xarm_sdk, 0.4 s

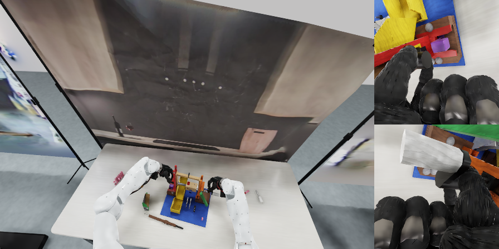R 474 -170 133, -27 74 -62, -81 18 56, 17, tips -1 -126 182, -7 -161 180, -4 -125 121, 9 -127 111, 20 -126 101. L 519 90 130, -57 -60 -56, 76 -12 -64, 17, tips 6 125 184, 0 162 182, 1 125 124, 13 124 111, 23 124 101. Camera -57 -39 1274, 71 3 -71, 5 -100 1
right.set_servo_cartesian([473.7, -170.2, 132.7, 137.9, 33.0, -129.0])
right.set_gripper_position(149)
right.move_thumb(-1.5, -125.5, 181.8)
right.move_index(-6.8, -160.9, 180.4)
right.move_middle(-3.8, -124.9, 120.6)
right.move_ring(8.8, -127.4, 110.5)
right.move_little(19.9, -125.6, 100.6)
left.set_servo_cartesian([519.3, 90.0, 129.5, -131.3, 31.8, 112.0])
left.set_gripper_position(157)
left.move_thumb(5.8, 125.2, 183.5)
left.move_index(-0.3, 161.9, 181.9)
left.move_middle(1.1, 124.5, 123.9)
left.move_ring(12.9, 124.4, 111.1)
left.move_little(23.3, 123.7, 101.1)

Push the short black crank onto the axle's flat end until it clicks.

right.set_servo_cartesian([472.3, -158.4, 129.3, 137.9, 33.5, -128.4])
right.set_gripper_position(0)
right.move_thumb(-1.5, -125.6, 181.8)
right.move_index(-7.0, -161.2, 180.6)
right.move_little(19.8, -125.6, 100.5)
left.set_servo_cartesian([519.3, 90.0, 129.6, -131.3, 31.9, 112.0])
left.set_gripper_position(0)
left.move_thumb(5.6, 125.4, 183.5)
left.move_index(-0.4, 162.0, 181.9)
left.move_middle(1.2, 124.5, 124.0)
left.move_little(23.3, 123.7, 101.2)
